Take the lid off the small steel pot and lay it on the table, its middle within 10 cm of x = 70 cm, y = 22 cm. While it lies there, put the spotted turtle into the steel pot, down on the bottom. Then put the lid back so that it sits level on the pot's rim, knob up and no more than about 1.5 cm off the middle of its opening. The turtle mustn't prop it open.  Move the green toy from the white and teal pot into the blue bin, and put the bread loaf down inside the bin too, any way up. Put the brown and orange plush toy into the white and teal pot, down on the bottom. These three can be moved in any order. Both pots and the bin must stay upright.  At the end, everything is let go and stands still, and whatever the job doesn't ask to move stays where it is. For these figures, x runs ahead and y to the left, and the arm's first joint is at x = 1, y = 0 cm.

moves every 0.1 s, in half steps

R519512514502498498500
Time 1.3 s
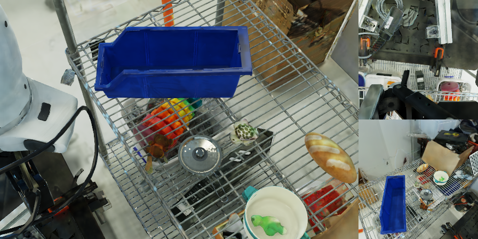C560 R437647310486599499437492577088e356550237

R539524529502496498500
R577548555503490494500
R609570576503484492500
R631586590503482492494
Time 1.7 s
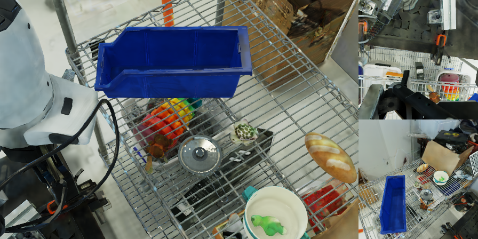C560 R443651315491600503436492576088e361546241

R644596599501480494494
R652600603501478494492
R656602604501478492500
R660604604503478492495
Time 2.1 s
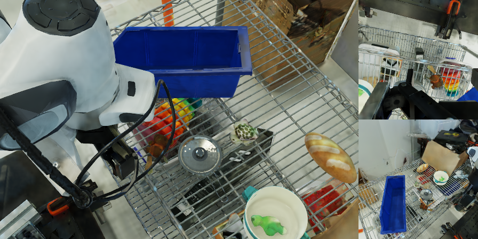C560 R462663329496600505429493570079e385539260

R660606602503478492500
R658610600503478490495
R656612598505478489500
R651620595505478488495
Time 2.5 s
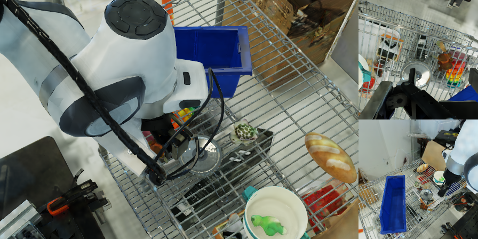C560 R484680345500600508422495562074e410545279

R647626593505478488500
R630630581505480488500
R615632570505480488500
R581610547505484489500
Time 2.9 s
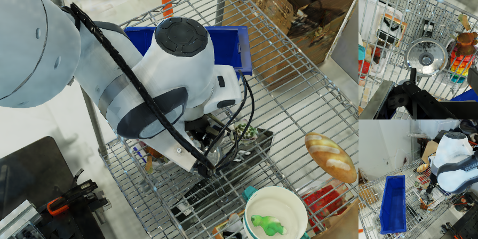C560 R498696354504599510417497556071e427555292

R553586527503488492500
R534546517503490494500
R523516512501492494500
R519496510502494496500
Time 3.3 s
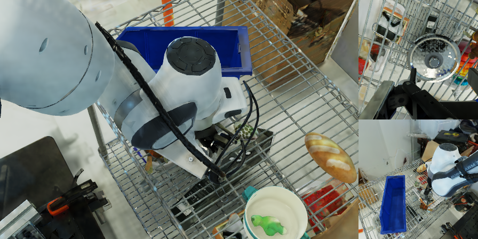C560 R503708357505599511415498553071e435563297

R515488509502496496500
R512490505502496496500
R510492503
R508494501
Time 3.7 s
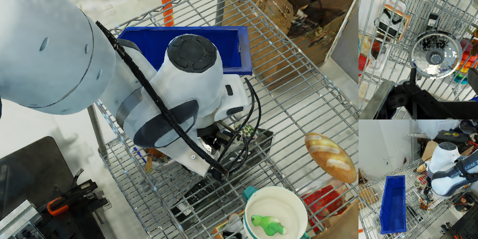C560 R504707358506599512415499552071e435564297

R506494501
R502496500
hold
hold
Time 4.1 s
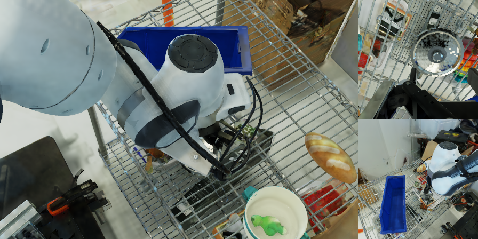C560 R505707358507599512414500552071e435564297

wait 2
R500520504
R505540508
R505560510
R505578512
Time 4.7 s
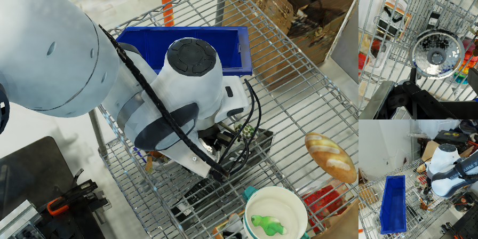C560 R504710358507599512414500551071e436565298

R505580512
R507574511
R507556507
R505542506
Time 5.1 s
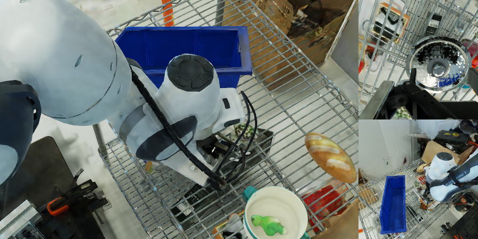C560 R504719358507599512414499551071e440571301

R505526506
R505516506
R505510506500500500460
R505508506500500500460
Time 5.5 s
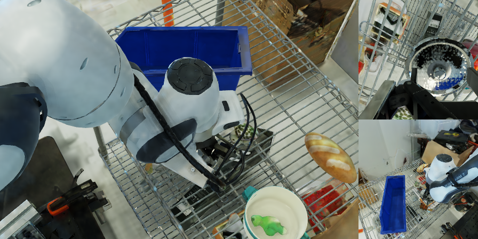C560 R504720358507599512414499551064e441572301

R504508504500500500460
R502508502500500500460
R500506502500500500460
R500504500500500500460
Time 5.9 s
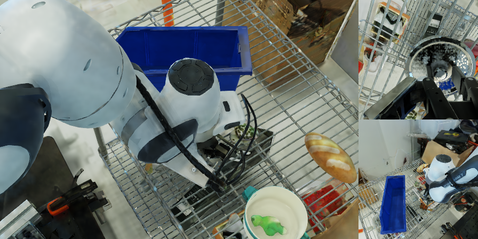C560 R504721359507599512414499552031e441573302

R500500500500500500469
R498502498500500500478
R498502498500500500482
R498502498500500500482
R498502498500500500482
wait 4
R493482495
R491464493
R496434522500482500490
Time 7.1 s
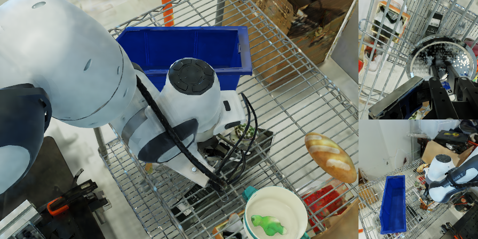C560 R505721359507599513414500551018e441573302

R499406554500464500490
R507414600498446502490
R516432631496436502490
R522478627496438502490
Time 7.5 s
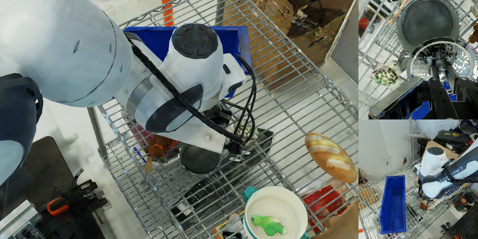C560 R505711374505599515404501527018e440572302

R526522614496444502490
R522550570496458504490
R520560538496468504490
R517540514498482502490
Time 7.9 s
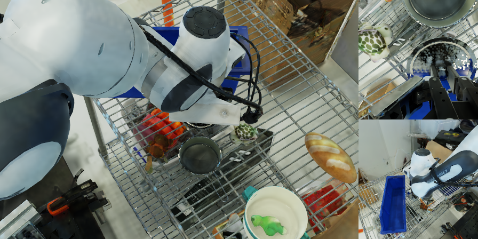C560 R505716384502599515400501507018e444580306

R515514507498490502490
R514492505
R513480507
R509478505
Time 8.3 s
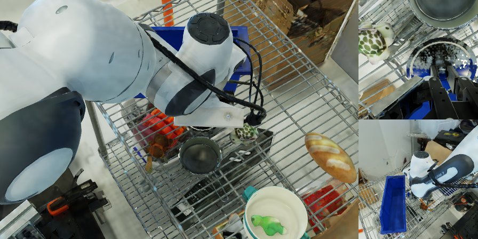C560 R507720385501599515400500503018e446583307

R506482503
R504484500
R502488496
R500492496
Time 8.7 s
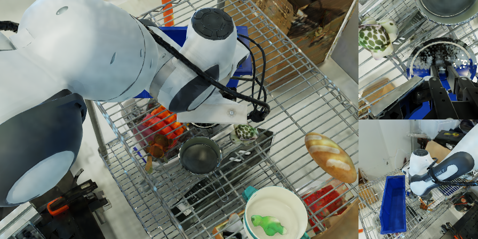C560 R508719386500599515400500503018e446583306

R498496496
R496496496
R496496498
R496496498
R498496496
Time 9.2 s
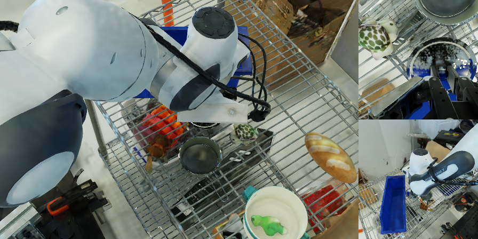C560 R508718386500599514400499502018e446583306

R498498496
R498500496
R498500496
R496500496
R498500496
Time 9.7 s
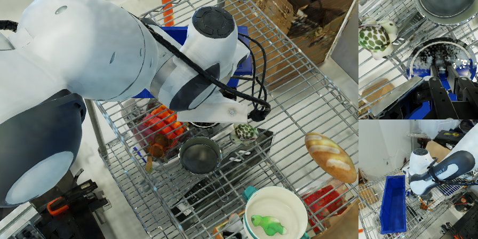C560 R508718386500599514400499502018e446583306

hold
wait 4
R506514503
R509526505
R509540505
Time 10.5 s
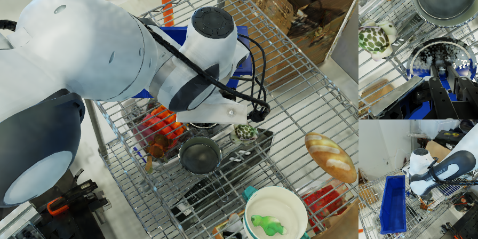C560 R507718385500599514400499502018e446583306

R509554507
R509556509
R513554515
R514544517
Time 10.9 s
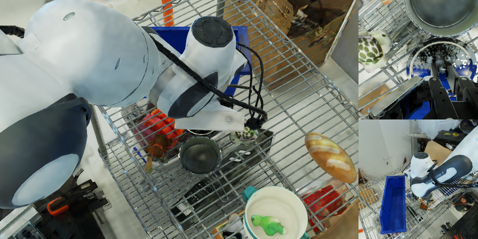C560 R506723383498599513400498503018e447585306

R513536515
R514528517
R516522517
R516518517
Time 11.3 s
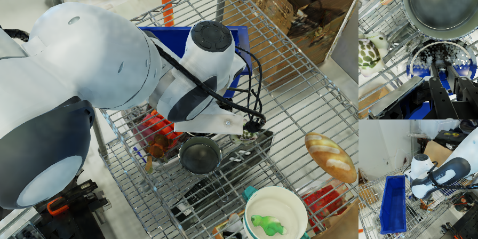C560 R506725383498599513400498503018e447587307

R516516517
R516516517
R513516515
R509514513502500498530
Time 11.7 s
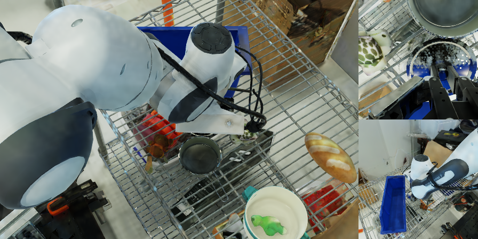C560 R507727384499599514400499503018e448588307

R507508509500500498530
R505502506500500500530
R502496502500500500521
R496474496500498500513
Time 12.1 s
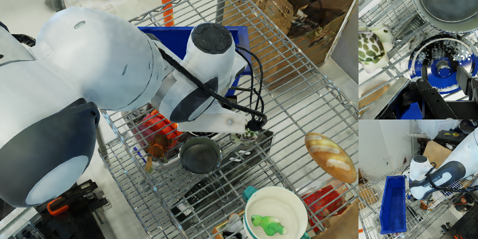C560 R508728386500599514400500502046e448589308

R491456491498496500505
R510438481496468498506
R530424473492440499506
R554434459486418499510
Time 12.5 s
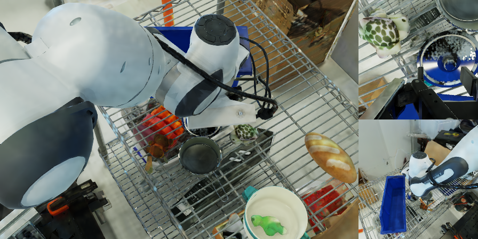C560 R511723386502599514401503490054e448588307

R576446453484408499506
R588468450486404499511
R590488456486402501506
R581510466488410501509
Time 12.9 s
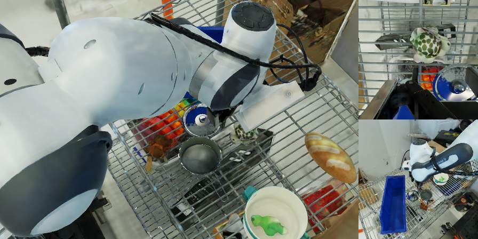C560 R525716378501600504420503440066e453590302

R574524475490418503500
R547532488492438503500
R528532493494454505500
R508520501497472506500
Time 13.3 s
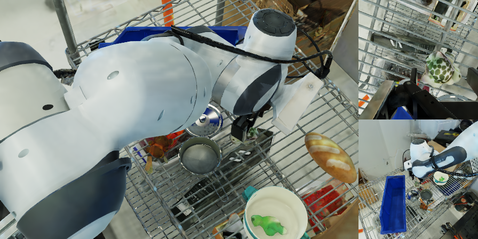C560 R534720375502600500444501417070e456598301

R498508502499486506500
R496496502501494506500
R494492499501498506500
R494490497501498506500
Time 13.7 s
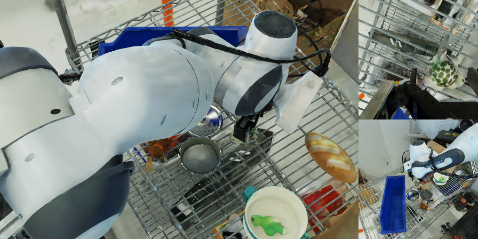C560 R534722376502600500447501415070e457600301

R492492497499500508500
R494494497499500506500
R496496496
hold
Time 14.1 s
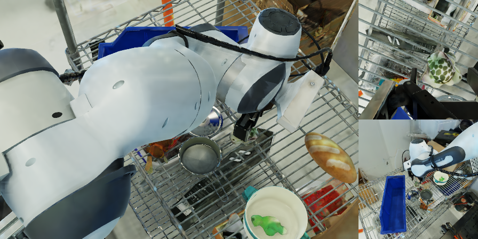C560 R534720375500600500447499415070e457600301

hold
hold
hold
hold
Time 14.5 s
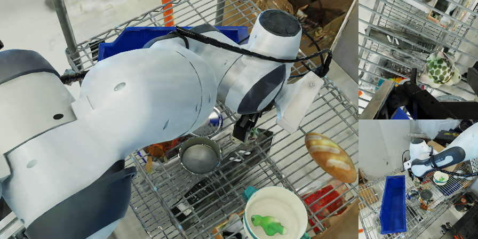C560 R533721375499600499447499415070e458601301

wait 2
R502516502500496500500
R504534504500490500500
R504546504500492500500
R505554506
R500546504
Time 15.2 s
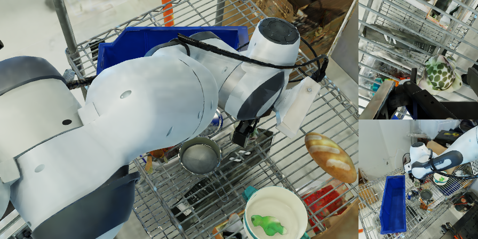C560 R533726374498600499450498413070e458604301

R498534504
R501518508
R505506510504500496500
R509502511503500494460
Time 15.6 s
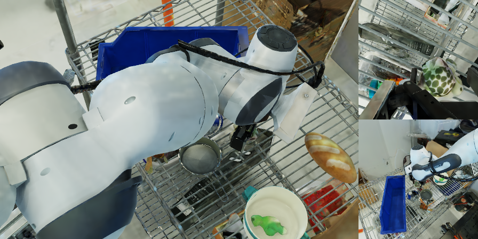C560 R532730373497600498450497413069e459606301

R509500511503500494460
R507500511504500496460
R507502511504500496460
R505502508504500496460
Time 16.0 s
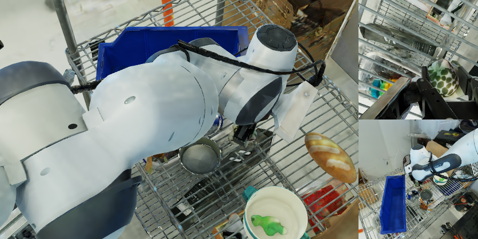C560 R533729374498600499450499413043e459606301

R503504506502500498460
R500504500500500498460
R500504498500500498460
hold
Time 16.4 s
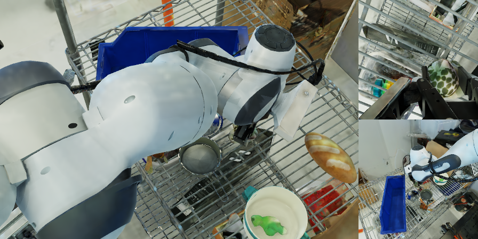C560 R533730375499600500451500413043e458607301

R500502496
R497502494
R497502494
R493478493
R491454491
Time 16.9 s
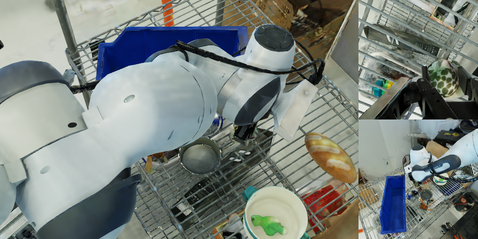C560 R533730376500600500451500413043e458605301

R468418475498526502490
R444384459498552502490
R402392435498580504490
R367412412498598504490
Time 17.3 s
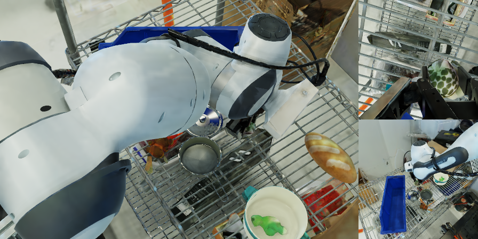C560 R529720373501600501432501427043e455594300

R348446397498598504490
R344472394498596504490
R372488413498576502490
R402494435498558502490
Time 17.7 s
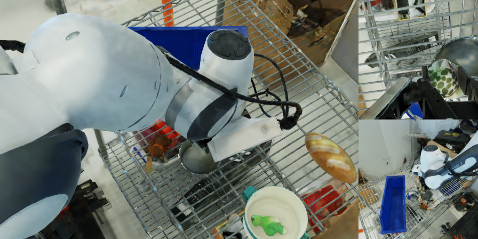C560 R513718362500600501409500459043e449578297

R436488462498536502490
R462484481500520502490
R477480494500512502461
R486478501500508502461
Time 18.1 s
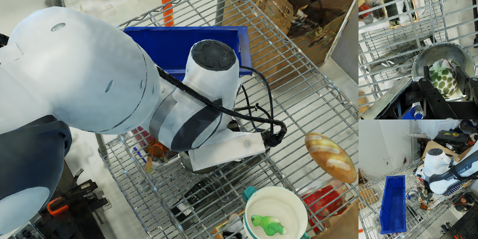C560 R507719357500600500404500471039e446574296

R486480503500506502461
R486480503
R486484503
R490488501
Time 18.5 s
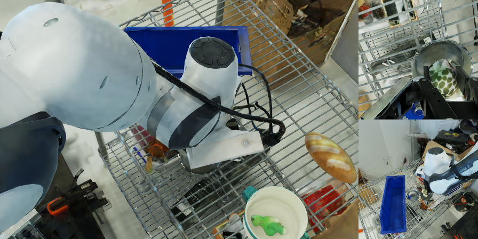C560 R506718357500600501404500473039e445573296

R492494499
R496498498
hold
hold
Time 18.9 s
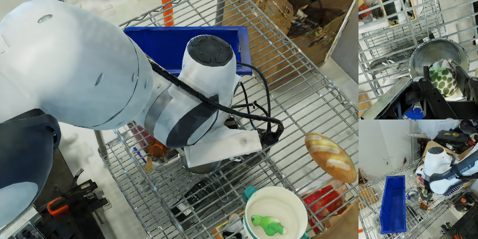C560 R505716357500600501404500473039e444572296

hold
hold
hold
R502500504
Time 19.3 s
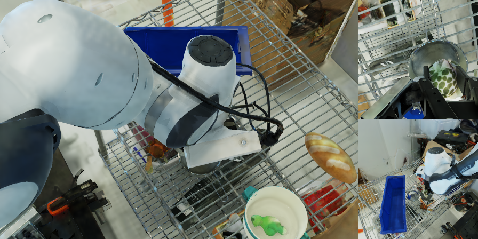C560 R505717357499600500404499473039e444572296

R502500504
R506518503
R510534503
R510550503
R510562503
R510558501
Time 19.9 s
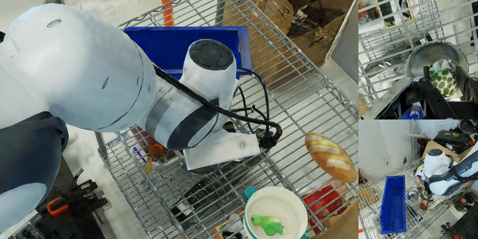C560 R504720357497600499404497474039e446574297

R510550499
R512536501
R514524503503500494490
R516518505503498494490
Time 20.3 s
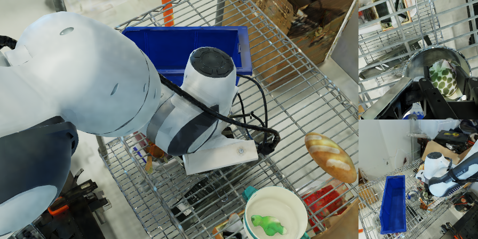C560 R504724356496600499404496474039e447576298

R515516507503498494490
R515516507503498494490
R515516507503498494490
R512516503501498494514
